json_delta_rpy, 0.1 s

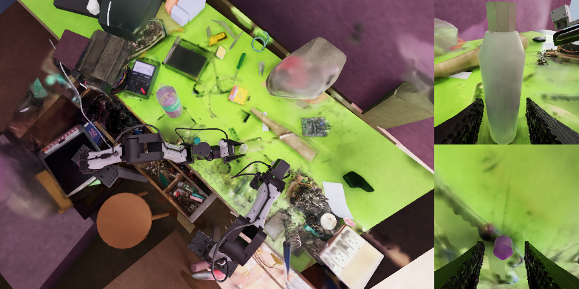R 335 -315 310, 0 0 -100, -2 -100 0, 45. L 414 -163 330, 65 -75 -11, -75 -66 1, 47. Camera 198 -189 1506, 15 11 -98, 58 -82 0

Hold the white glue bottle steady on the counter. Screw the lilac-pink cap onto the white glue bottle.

{"right": {"position": {"x": 0.2, "y": -0.4, "z": -0.2}, "rotation": {"roll": -0.2, "pitch": -0.1, "yaw": -0.1}, "grip": 0.42}, "left": {"grip": 0.45}}
